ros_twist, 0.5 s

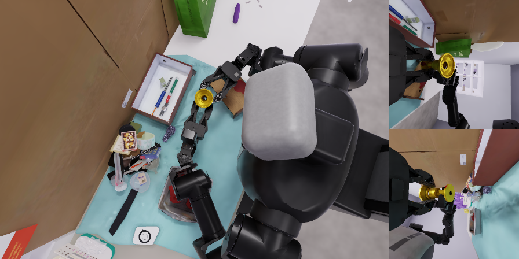R 272 -114 251, 33 94 6, -94 34 -9, 41. L 272 -127 208, 10 -99 -9, -99 -10 6, 20. Camera 199 141 1059, 7 -16 -98, -91 -41 0

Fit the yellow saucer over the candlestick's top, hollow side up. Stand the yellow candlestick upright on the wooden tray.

right_twist: {linear: {x: 0.000, y: -0.007, z: -0.013}, angular: {x: -0.01, y: -0.01, z: 0.00}}
right_gripper: {position: 0.000}
left_twist: {linear: {x: 0.000, y: 0.000, z: 0.000}, angular: {x: 0.00, y: 0.00, z: 0.00}}
left_gripper: {position: 0.000}
